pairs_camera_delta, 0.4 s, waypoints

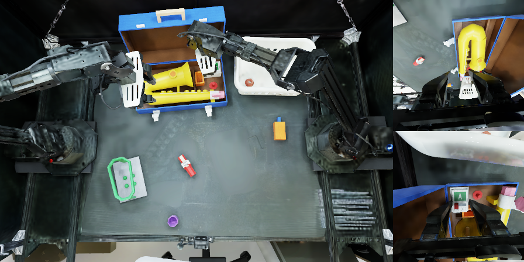R 50 -236 885, 26 20 94, 9 97 -24, 42. L -129 -118 719, 28 16 95, -6 -98 19, 47. Camera 860, -2 -22 -98

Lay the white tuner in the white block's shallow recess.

R: position x=+0 y=-6 z=-12 rotation rx=-0.1 ry=+0.4 rz=+0.4 | L: position x=+0 y=+0 z=+0 grip=-1
